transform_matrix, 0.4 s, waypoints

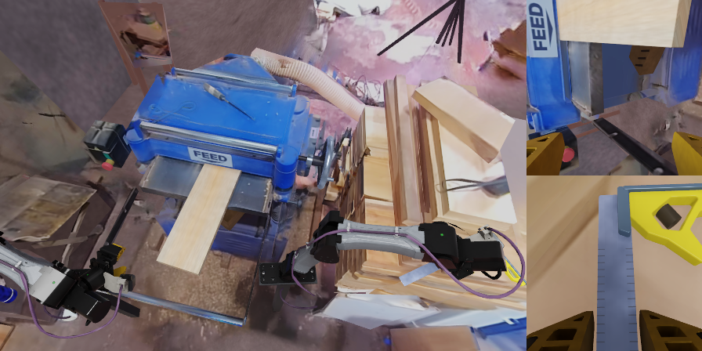R -50 -833 1110, 27 -67 -69, -94 -35 -2, 25. L 10 126 966, 71 -40 -58, -57 15 -81, 67. Camera -287 -276 1894, 54 -4 -84, -4 -100 2
right matrix: 0.224 -0.938 0.265 -0.050 -0.654 -0.347 -0.672 -0.833 0.722 -0.023 -0.691 1.110; gripper: 0.025
left matrix: -0.409 -0.572 0.712 0.010 -0.904 0.147 -0.401 0.126 0.124 -0.807 -0.577 0.966; gripper: 0.067

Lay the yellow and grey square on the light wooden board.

right matrix: 0.136 -0.972 0.192 -0.054 -0.616 -0.234 -0.752 -0.811 0.776 -0.016 -0.631 1.180; gripper: 0.000
left matrix: -0.409 -0.570 0.712 0.010 -0.904 0.146 -0.402 0.126 0.125 -0.808 -0.575 0.966; gripper: 0.068
